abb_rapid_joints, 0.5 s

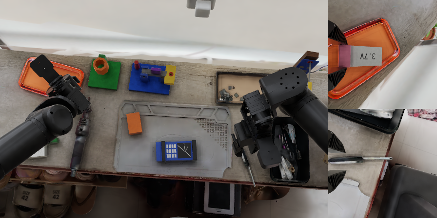R joints -53 -31 72 -64 42 -74 73, 327 -192 55, -27 -7 -96, -28 96 1, 29. L joints -50 50 -84 -82 120 -12 61, 517 396 49, 40 40 -82, 71 -70 0, 39. Camera 155 48 1155, 26 1 -97, 4 -100 0
T_ROB_R: MoveAbsJ [-53.3,-30.8,72.5,-64.3,42.0,-74.4,72.9], vmax, fine, tool0;
T_ROB_R: g_MoveTo 29.3;
T_ROB_L: MoveAbsJ [-50.3,50.4,-84.1,-81.9,119.7,-11.8,60.7], vmax, fine, tool0;
T_ROB_L: g_MoveTo 39.5;

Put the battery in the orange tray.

T_ROB_R: MoveAbsJ [-56.1,-31.7,76.8,-66.2,43.9,-74.6,68.6], vmax, fine, tool0;
T_ROB_R: g_MoveTo 27.7;
T_ROB_L: MoveAbsJ [-49.4,46.8,-83.8,-75.7,120.5,-12.7,59.2], vmax, fine, tool0;
T_ROB_L: g_MoveTo 0.0;
